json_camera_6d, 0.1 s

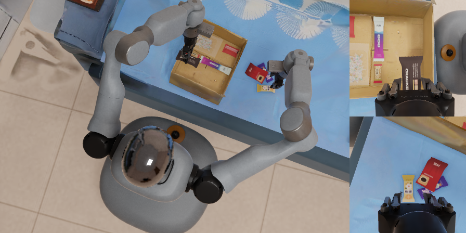R 444 -160 1718, -7 17 98, 4 -98 17, 50. L 59 -260 1666, -3 45 89, -39 82 -42, 47. Camera 1737, 0 -19 -98
{"right": {"position": [0.444, -0.160, 1.718], "rotation": [-0.997, -0.049, -0.067, 0.037, -0.985, 0.169], "gripper": 0.050}, "left": {"position": [0.059, -0.260, 1.666], "rotation": [0.922, 0.358, -0.147, -0.385, 0.821, -0.421], "gripper": 0.047}}

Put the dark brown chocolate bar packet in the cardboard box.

{"right": {"position": [0.455, -0.149, 1.724], "rotation": [-0.997, -0.040, -0.066, 0.028, -0.984, 0.177], "gripper": 0.050}, "left": {"position": [0.077, -0.252, 1.662], "rotation": [0.910, 0.378, -0.169, -0.413, 0.803, -0.430], "gripper": 0.040}}
